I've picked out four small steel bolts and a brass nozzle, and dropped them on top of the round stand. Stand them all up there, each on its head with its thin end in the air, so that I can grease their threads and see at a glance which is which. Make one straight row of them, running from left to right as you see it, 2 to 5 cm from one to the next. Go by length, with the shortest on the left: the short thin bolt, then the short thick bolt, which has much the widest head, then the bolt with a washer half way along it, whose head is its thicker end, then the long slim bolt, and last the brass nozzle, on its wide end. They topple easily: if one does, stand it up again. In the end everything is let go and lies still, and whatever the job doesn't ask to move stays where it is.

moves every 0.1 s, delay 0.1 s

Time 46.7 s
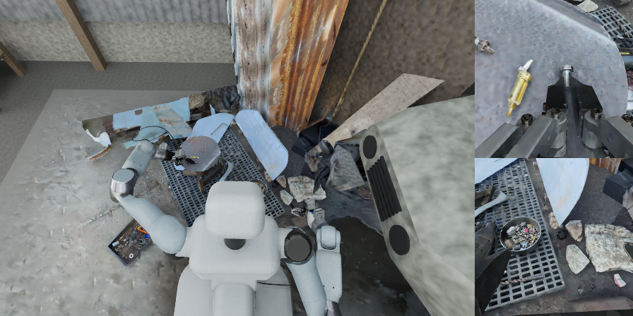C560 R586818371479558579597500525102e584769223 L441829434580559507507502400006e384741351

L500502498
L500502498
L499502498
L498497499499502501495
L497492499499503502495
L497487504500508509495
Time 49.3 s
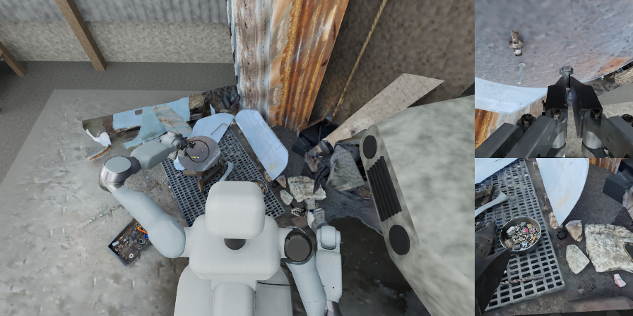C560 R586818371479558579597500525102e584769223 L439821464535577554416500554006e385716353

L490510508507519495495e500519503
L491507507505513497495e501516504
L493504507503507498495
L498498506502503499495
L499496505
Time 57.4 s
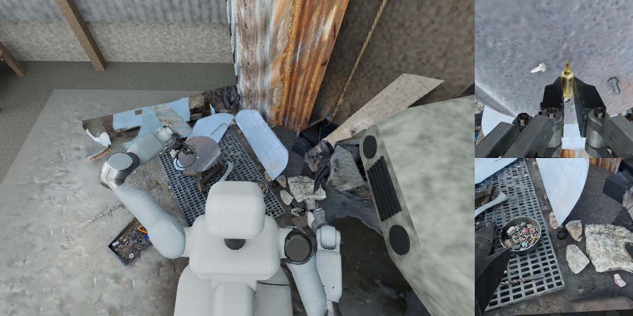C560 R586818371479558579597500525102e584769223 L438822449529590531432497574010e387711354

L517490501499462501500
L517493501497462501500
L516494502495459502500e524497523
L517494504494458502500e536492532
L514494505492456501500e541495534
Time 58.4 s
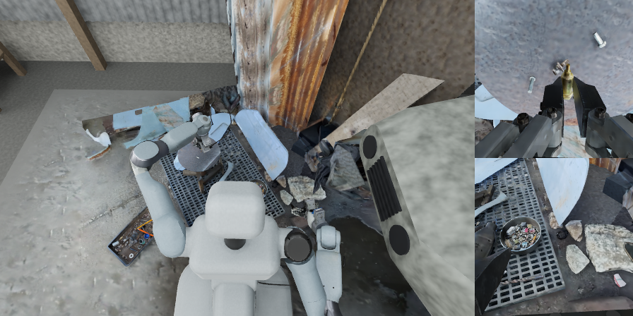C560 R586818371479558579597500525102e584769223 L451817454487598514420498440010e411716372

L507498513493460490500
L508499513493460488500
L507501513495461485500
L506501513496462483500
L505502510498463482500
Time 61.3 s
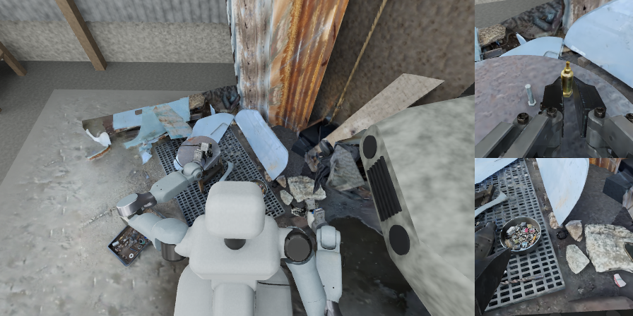C560 R586818371479558579597500525102e584769223 L463824466523543587596503473010e385771336

L501501501501500499490
L501505500
L500507499
L499506500
L500505500
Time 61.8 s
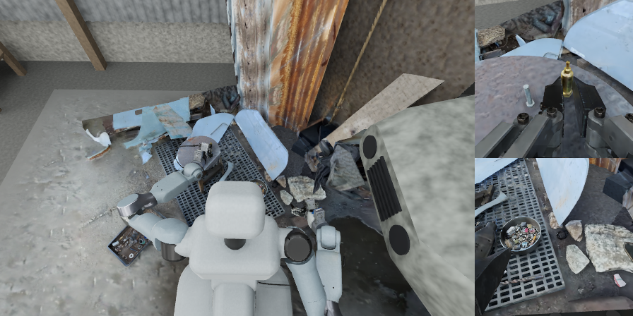C560 R586818371479558579597500525102e584769223 L464825466523542588596502473010e386771336

L499504500500500499514
L500503499500500499514
L499503499500500500511
L498501500
L498501500
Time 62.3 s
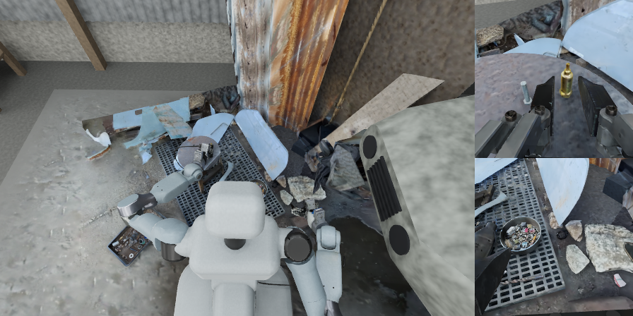C560 R586818371479558579597500525102e584769223 L464826466524542588596502473022e385771335

L499501500
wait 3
L498497497
L497494493
L493486486500501500500
L491479480500503500500
L477480474501506500500
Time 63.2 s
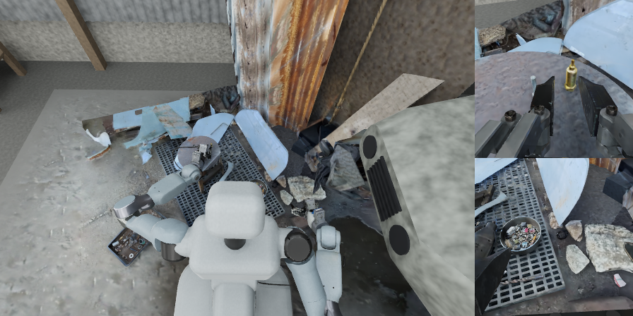C560 R586818371479558579597500525102e584769223 L460822461525542587596502472022e381768331

L468484469502509499500
L466502476502508500500
L475514485501507500500e488491478
L488519494500505500500e498503490
L492515504500502500500
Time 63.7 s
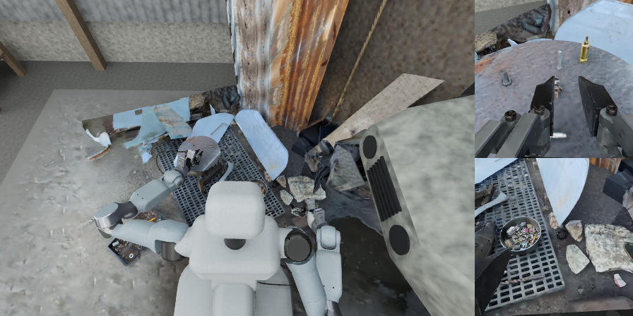C560 R586818371479558579597500525102e584769223 L447822451537539584591503459022e371759320

L500506505
L500501502
hold
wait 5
L502503505
L504507509501499499500
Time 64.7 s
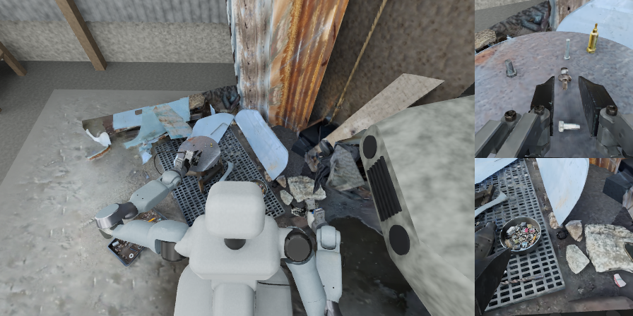C560 R586818371479558579597500525102e584769223 L447824453538539584591502458022e372761320

L504509510
L503510508
L501509506
L502506505
L501504504
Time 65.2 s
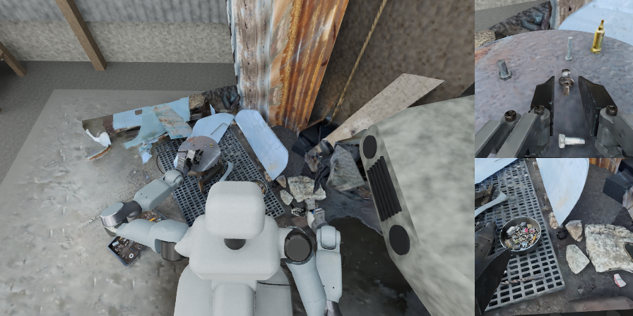C560 R586818371479558579597500525102e584769223 L449828456538538584591502459022e375764323

L502503503
L501503502
L501503501
L500502500500500500478
L501501500500500500478
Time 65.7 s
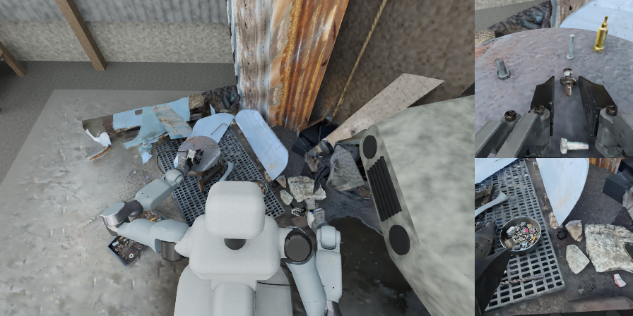C560 R586818371479558579597500525102e584769223 L449829457538538585591502459014e376765324

L501501500500501500487
L501502500500501500488
L500501500500500500488
L500501499500500500488
hold
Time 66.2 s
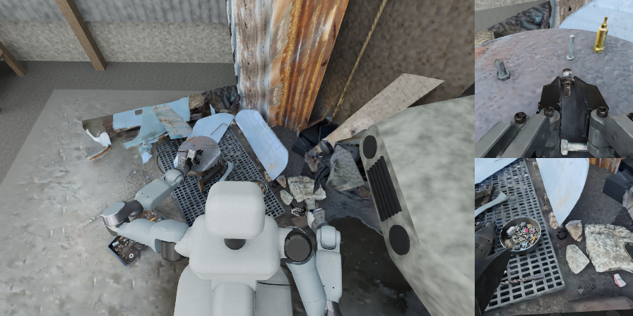C560 R586818371479558579597500525102e584769223 L449829457538538584591502458013e375764324

hold
L500496499499501501504
L500492498
L499490498497505502500
L499490499494508503500
L496486504493510505500
L496486505492513506500
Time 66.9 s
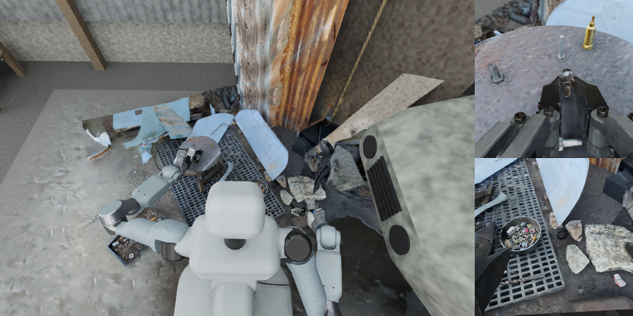C560 R586818371479558579597500525102e584769223 L451827455546548575585501447013e374760325

L493487506492514507500
L491488507492513508500
L494489507492513508500
L497489508493514508500
L496491508493514509500
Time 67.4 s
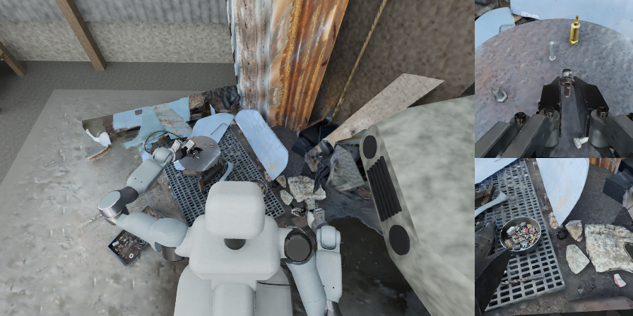C560 R586818371479558579597500525102e584769223 L450823455556566551567501425013e377753335

L495492508493514510500
L496492509494514510500
L495492509495514511500
L495493508495514511500
L496493508495514511500
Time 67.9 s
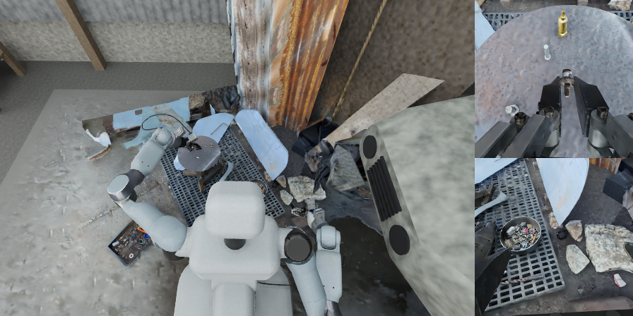C560 R586818371479558579597500525102e584769223 L449821457552581526542501409013e386746351

L495495508496513512500
L495495508497514512500
L496495507498514512500
L496496507498514512500
L496496506498514512500
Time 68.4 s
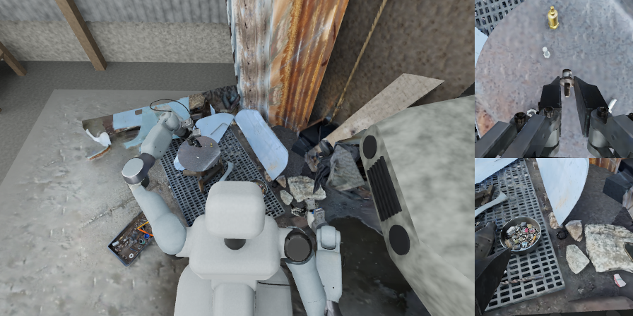C560 R586818371479558579597500525102e584769223 L448820458537593507515502401013e399738366

L496497506499514513500
L496497506500514513500
L498497505501515512500
L498498505501515512500
L497498505502514513500
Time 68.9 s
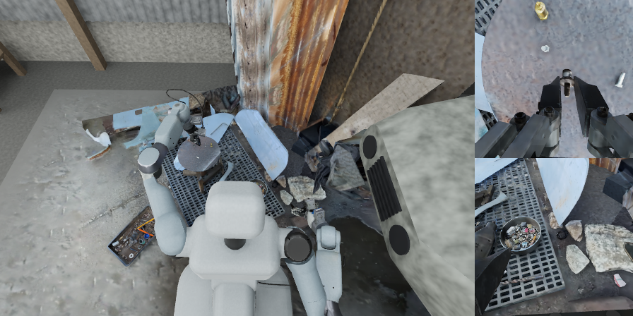C560 R586818371479558579597500525102e584769223 L447819460516599499487501401013e413732374

L498498505503514513500
L499498504503516512500e513484506
L502500503503516511500e511483504
L498500503504516513500
L498500502505516512500
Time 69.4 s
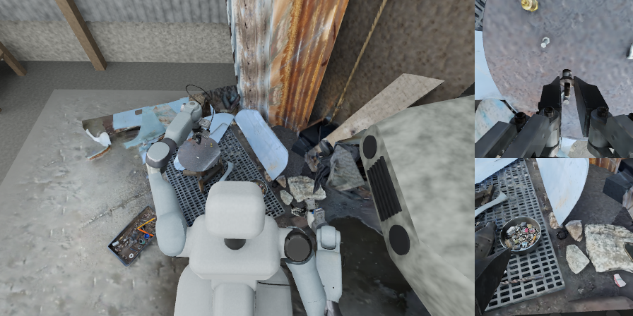C560 R586818371479558579597500525102e584769223 L445819463493600504461501408013e419726377

L502500501505516511500
L502501501506516510500
L500501501506516510500
L500502500507516510500e495484497
L502502500507516510500e494484496
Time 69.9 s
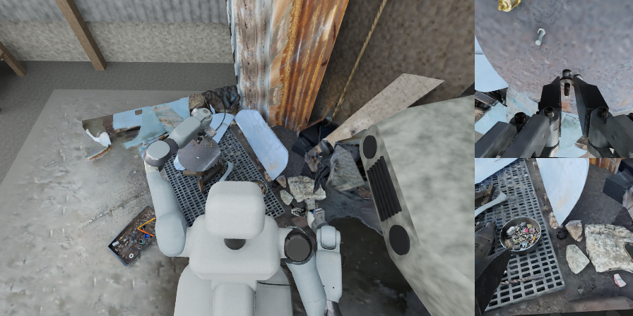C560 R586818371479558579597500525102e584769223 L445820465478595521436502423013e418721376

L498502499508516510500
L500503499508516508500
L500504498508516508500
L502505499509516507500
L501506497509516506500
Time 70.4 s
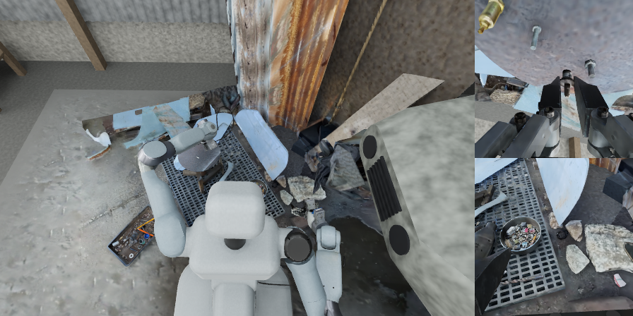C560 R586818371479558579597500525102e584769223 L445821467472585544417501445013e413717374

L500506497509516506500
L501507497509515506500
L501508496509514505500
L500507495507512503500e485506493
L499507496505509502500e486507493
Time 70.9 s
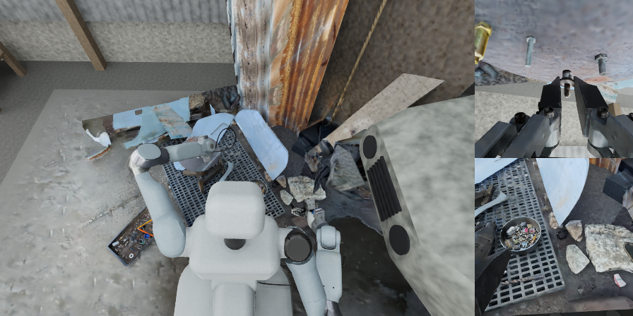C560 R586818371479558579597500525102e584769223 L444823467478573565405499469013e407716370

L501506497504506501500
L501506496502504501500
L499503497
L499501499
L500500500
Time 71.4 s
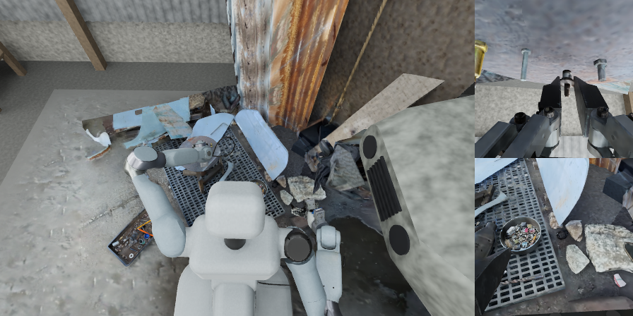C560 R586818371479558579597500525102e584769223 L445825467481570569403499475013e404717369

hold
L500505499499501499490
L501510498498501499490
L499509498
L499506499
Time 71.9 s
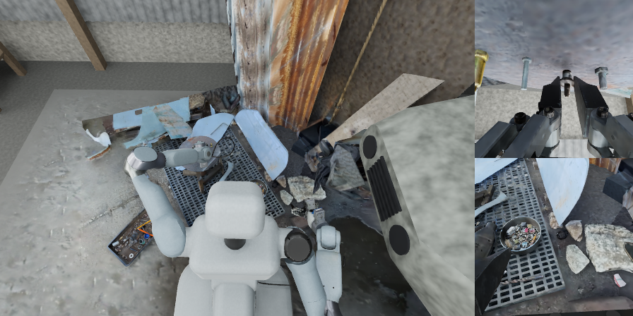C560 R586818371479558579597500525102e584769223 L445827466482571568403499475013e404718369

L501504500
L501503500
L501502501499500500514
hold
L500500500500500500510
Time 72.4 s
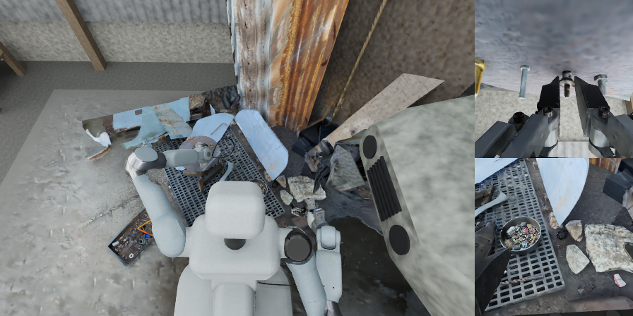C560 R586818371479558579597500525102e584769223 L445829466482572567403499475022e404719369

hold
hold
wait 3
L501496497
L502493493
L502485488498495500500
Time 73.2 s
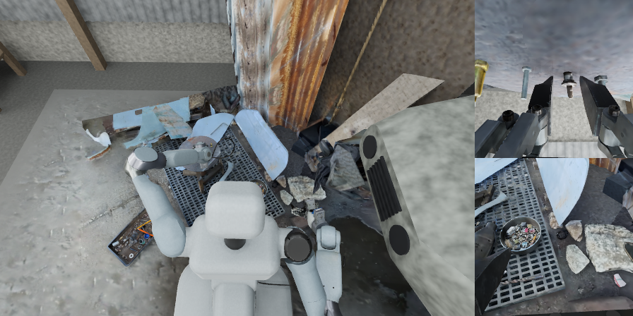C560 R586818371479558579597500525102e584769223 L445827465482572568403499476025e404718369

L503479484497491499500
L508474481495484497500
L509475476493477496500
L511479477493472495489
L508486477492468493489e519503511
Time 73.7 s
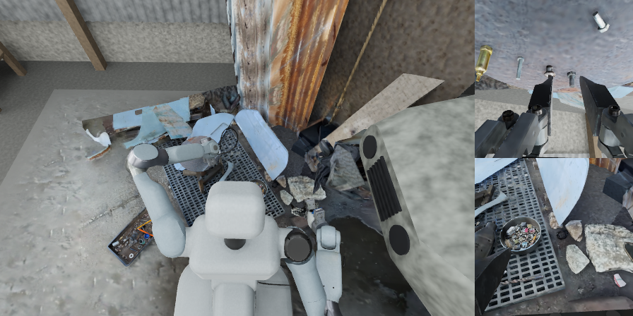C560 R586818371479558579597500525102e584769223 L447818451465580548418498442022e408715371

L505497479493468492492e517508510
L502505482493468491500
L499511488495474492500
L497513496497479494500
L496513497498486496500e510499504
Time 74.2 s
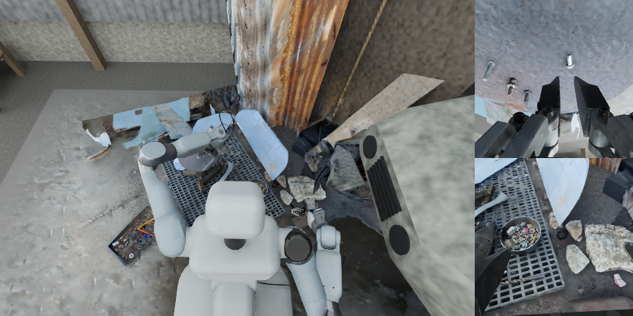C560 R586818371479558579597500525102e584769223 L448821442460590518457499410014e414718374

L497510501499491497500e510493503
L494502504500496500500
L496499504
L500498502
L500498501
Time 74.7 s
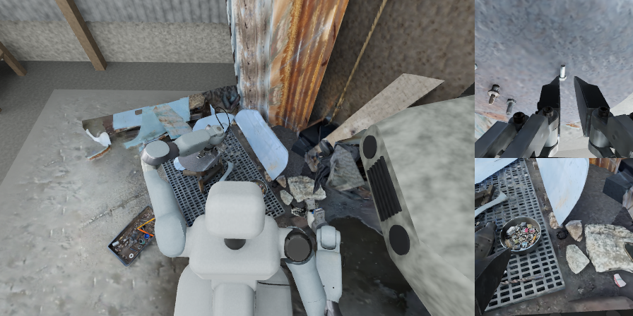C560 R586818371479558579597500525102e584769223 L447824442461591514464498407014e417718375

L500499501
hold
hold
L499505502501500500500
L497511503
L495514501
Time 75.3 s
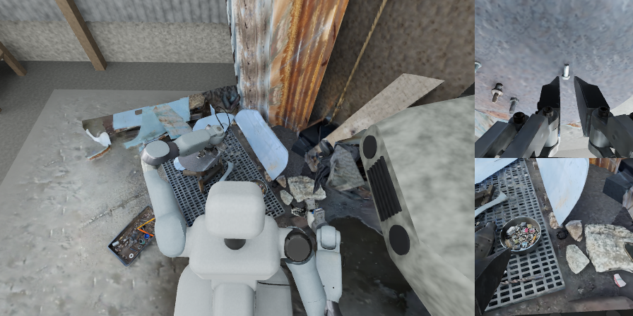C560 R586818371479558579597500525102e584769223 L447825443461591515464500407014e417718376

L494513501e504498501
L495510501e505495501
L494506502
L497504502
L498504501
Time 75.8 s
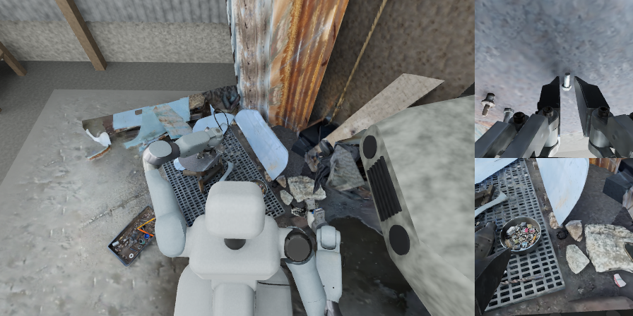C560 R586818371479558579597500525102e584769223 L444829444461591515464500407014e418718376

L499504500
L499504499e505493501
L500503499500500500486e506491501
L499503499501500501486
L500502499500500500493
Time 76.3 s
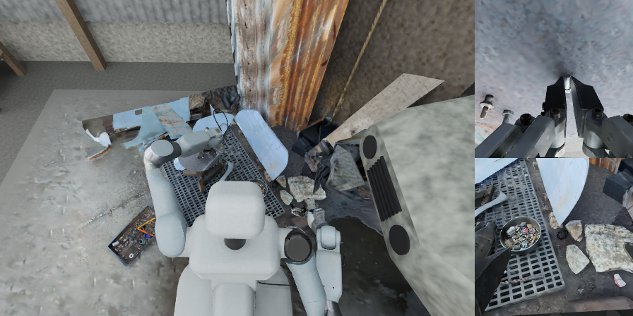C560 R586818371479558579597500525102e584769223 L444830444461591515465500406004e420717376

L500502499
L500502499
L500502499
L500502499
L500502499
L500502499
L500502499
L500497499500500499506
L501491499499499498500
L499485501497494491500
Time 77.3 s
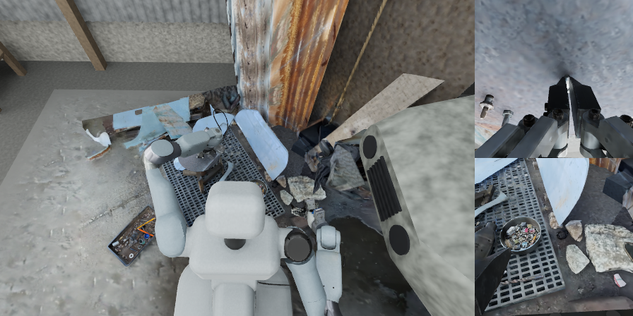C560 R586818371479558579597500525102e584769223 L444829443462591514465499406004e418716375

L498481505496489485500
L490479513496484479500e474499489
L490480516495481474500e472505487
L482482521498478472500
L481487522499477470500
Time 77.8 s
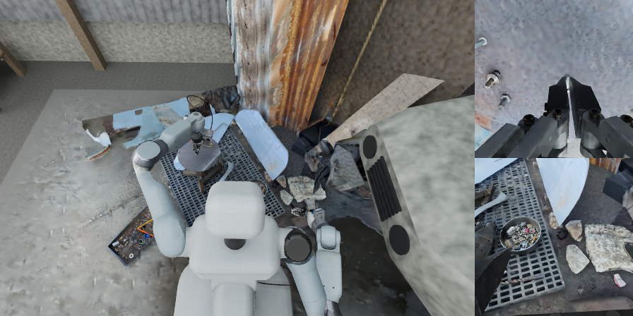C560 R586818371479558579597500525102e584769223 L443820448500600500491500400004e406719370

L481493520501478469500
L481495521503478469500
L480499520505478470500
L480502520507478471500
L481506517509479471500
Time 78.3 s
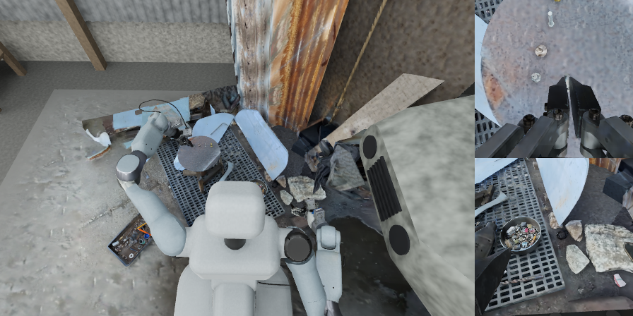C560 R586818371479558579597500525102e584769223 L436817459552583518531501405004e390732358

L482509515511479471500
L484514511513479473500
L488517507514480476500e482541464
L495517501512485481500e490536471
L499515499510488484500
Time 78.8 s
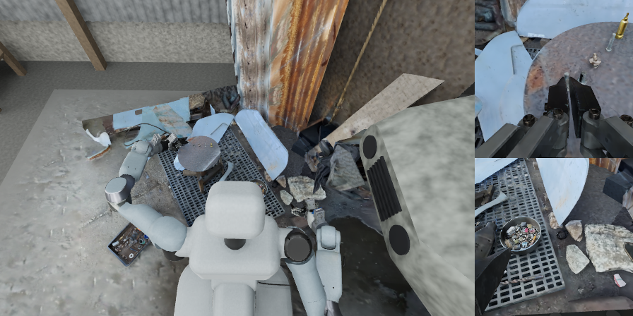C560 R586818371479558579597500525102e584769223 L428822466569544557563502423004e379749343

L499511499507492490500
L499511496504495494500
L500503499503498497500
L501502499
hold
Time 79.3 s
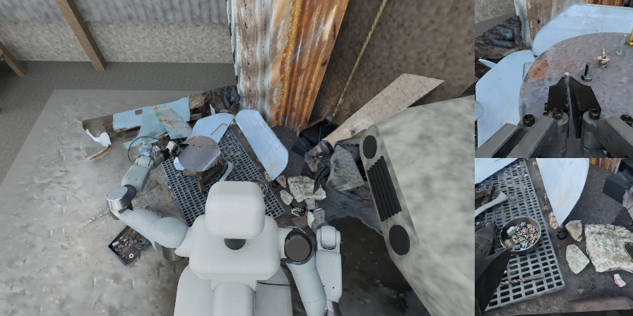C560 R586818371479558579597500525102e584769223 L428825466568531566570501428004e379756338

hold
hold
L499501499501500499500
L498503498502499498500
L498507497
L499507498
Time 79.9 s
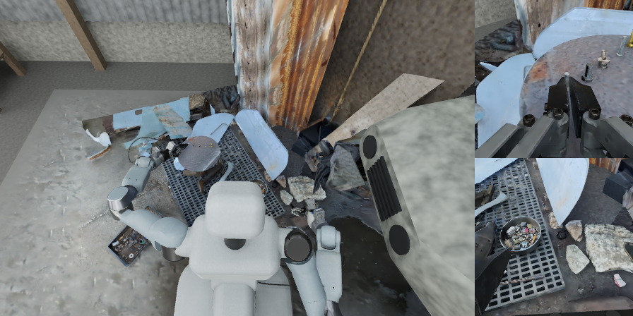C560 R586818371479558579597500525102e584769223 L428826465568529567570501429004e379757338

L499504500
L499504500
L499503500501500500514
L500501500501500500513
L500501499500500500509
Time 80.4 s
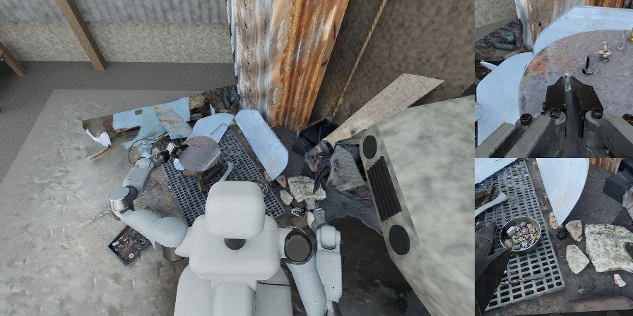C560 R586818371479558579597500525102e584769223 L427827466568528568570502429014e380758338

hold
hold
hold
L498497497
L495494495
L489486491
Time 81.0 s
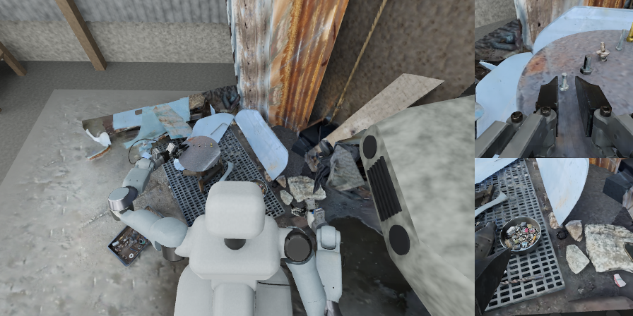C560 R586818371479558579597500525102e584769223 L427826464568529568570502429016e378757336

L486480487
L483472484
L483467482
L485468484500500499540
L488472487501500499540
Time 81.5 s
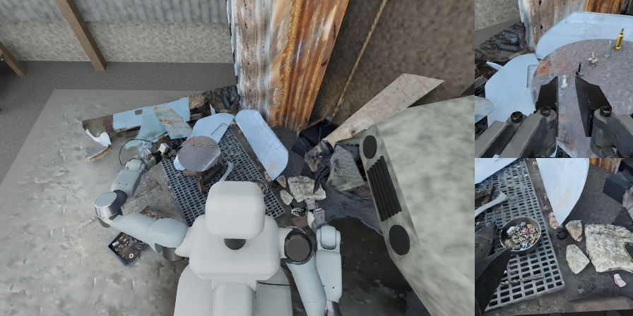C560 R586818371479558579597500525102e584769223 L417814456567529568571501429027e371750328

L493480490501501500540
L495486493500501500540
L498492497500500500540
L500496499500500500531
L501498500500500500517e500504498
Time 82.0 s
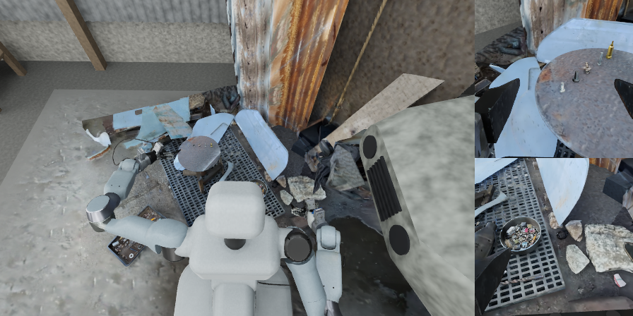C560 R586818371479558579597500525102e584769223 L415809453568529568570501429095e368746322

L500498500501500500506e500504498
hold
hold
hold
hold
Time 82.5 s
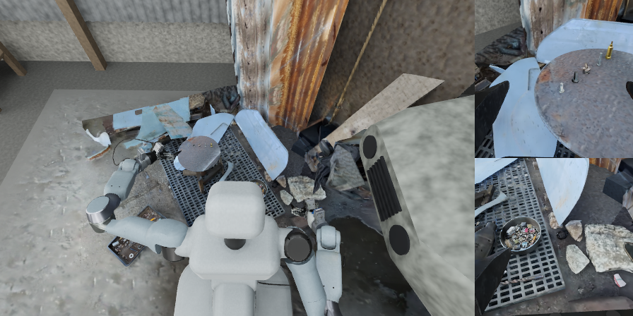C560 R586818371479558579597500525102e584769223 L415808453568528568570502429101e368746322

hold
hold
hold
hold
hold
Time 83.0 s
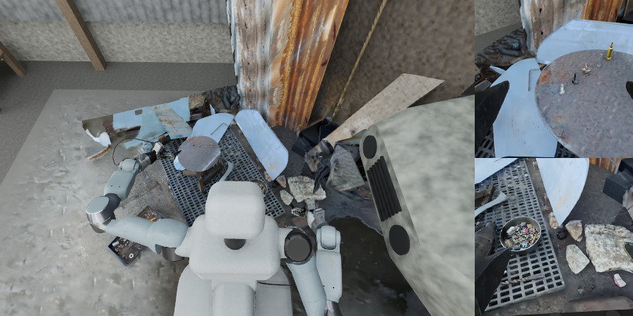C560 R586818371479558579597500525102e584769223 L415808453568528568570502429101e368746322

hold
hold
hold
hold
hold
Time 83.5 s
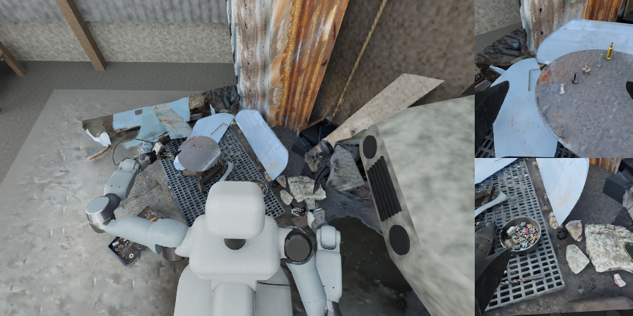C560 R586818371479558579597500525102e584769223 L415808453568528568570502429101e368746322

hold
hold
hold
hold
hold
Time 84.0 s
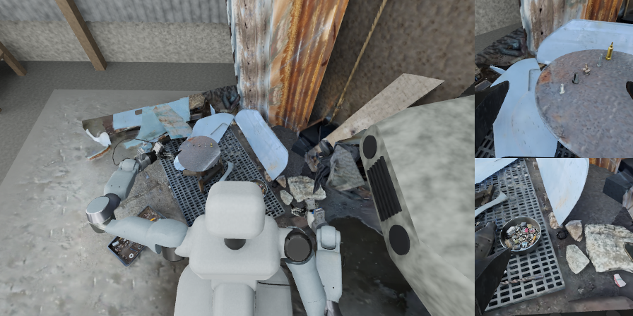C560 R586818371479558579597500525102e584769223 L415808453568528568570502429101e368746322

done
